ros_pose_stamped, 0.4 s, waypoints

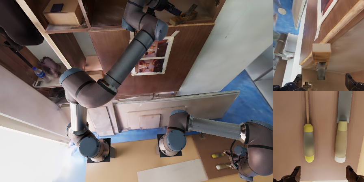R -132 -825 135, -2 33 -94, -100 -7 0, 87. L 620 -283 1100, 37 -77 -51, 90 44 0, 87. Camera -101 -26 1489, 49 -2 -87, -7 -100 -2
right_pose: {position: {x: -0.1322, y: -0.8254, z: 0.1354}, orientation: {x: -0.719, y: 0.674, z: 0.125, w: 0.115}}
right_gripper: {position: 0.0874}
left_pose: {position: {x: 0.6202, y: -0.2835, z: 1.0996}, orientation: {x: 0.461, y: 0.737, z: -0.263, w: 0.418}}
left_gripper: {position: 0.0869}

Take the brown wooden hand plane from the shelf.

right_pose: {position: {x: -0.1325, y: -0.8255, z: 0.1354}, orientation: {x: -0.719, y: 0.674, z: 0.125, w: 0.115}}
right_gripper: {position: 0.0876}
left_pose: {position: {x: 0.6353, y: -0.3230, z: 1.0311}, orientation: {x: 0.462, y: 0.756, z: -0.241, w: 0.395}}
left_gripper: {position: 0.0876}
